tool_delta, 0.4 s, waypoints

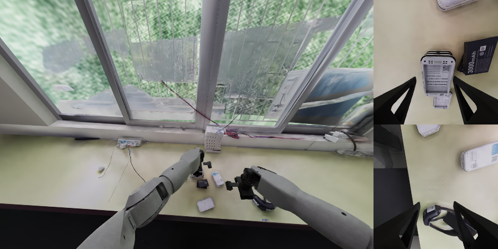R 321 775 292, 0 100 0, 0 0 100, 71. L 72 862 475, 0 100 0, -1 0 -100, 80. Base. Camera 905, 0 64 77, 100 0 0

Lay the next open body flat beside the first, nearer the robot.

R500500500499500500501 L500500500500500500470 B500500500
